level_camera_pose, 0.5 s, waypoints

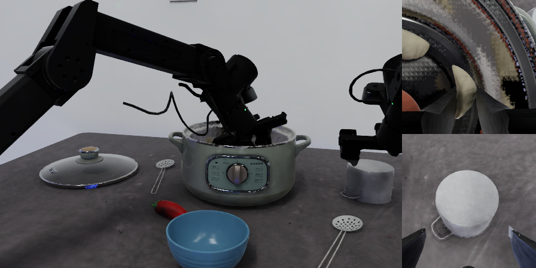R 340 215 629, 16 72 67, 97 0 -23, 90. L 137 224 695, 59 78 20, 73 -42 -53, 20. Camera 306, 0 24 97, 100 0 0
R585554407516572567597500477090 L534556424559578520573458447020

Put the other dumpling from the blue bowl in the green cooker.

R585554407516572567597500477091 L536557424561577520572457446000
